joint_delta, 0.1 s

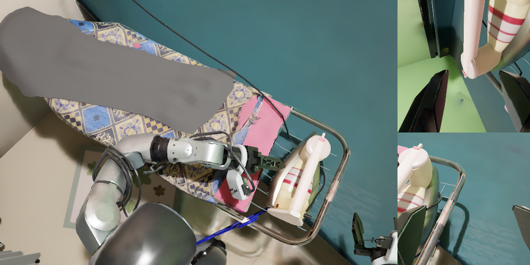R joints -41 -72 -4 33 38 29 64, 364 -328 136, 77 44 -46, 48 -87 -2, 81. L joints -68 33 -46 -6 38 -3 -44, 339 -81 114, 48 -76 -44, -7 47 -88, 49. Camera 127 -18 892, 21 16 -97, 60 -80 0

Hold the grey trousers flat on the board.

R500500500500500500500501 L504515518476485501489501
